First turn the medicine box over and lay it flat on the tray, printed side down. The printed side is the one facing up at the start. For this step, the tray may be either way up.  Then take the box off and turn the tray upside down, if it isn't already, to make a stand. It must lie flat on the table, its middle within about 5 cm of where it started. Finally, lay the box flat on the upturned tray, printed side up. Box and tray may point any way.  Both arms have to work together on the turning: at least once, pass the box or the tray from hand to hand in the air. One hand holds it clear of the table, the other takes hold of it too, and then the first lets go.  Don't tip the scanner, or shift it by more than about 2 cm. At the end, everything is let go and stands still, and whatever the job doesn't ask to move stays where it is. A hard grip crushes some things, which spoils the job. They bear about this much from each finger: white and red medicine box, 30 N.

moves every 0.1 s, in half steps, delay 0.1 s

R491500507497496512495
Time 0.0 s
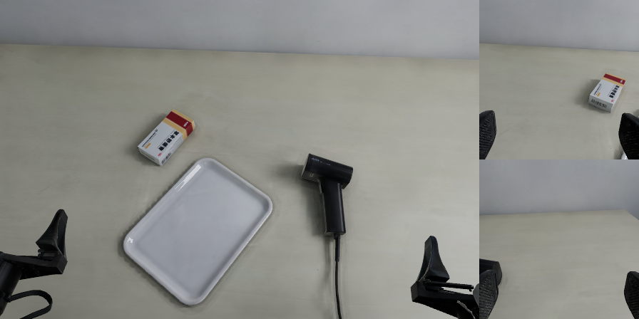C560 R579626287521522595598500479098 L420627301504525597600497496098

R483502514494494523495
R468500524492490535491
R459492531495486543493
R449490534493486547490
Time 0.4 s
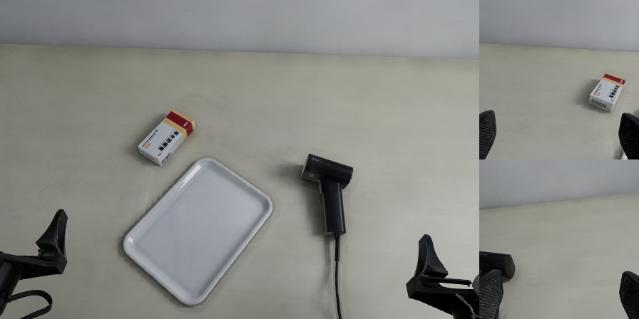C560 R575629289514530594598511482089 L420627301504525597600497496098

R443492534491486547493
R437498533487486546490
R433500531485486546493
R427504528481486544490
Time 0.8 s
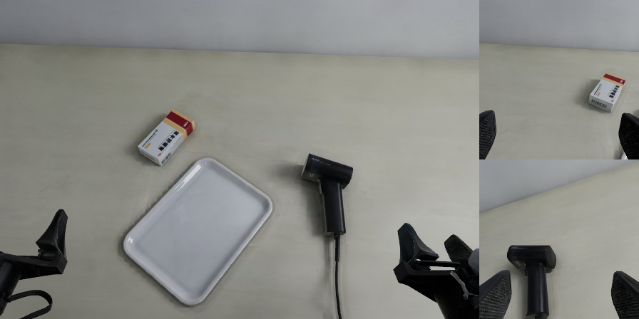C560 R566631294496539592593535489077 L420627301504525597600497496098

R424506526480488542493
R420510523476490541489
R416514521474490539492
R413518515474492537490
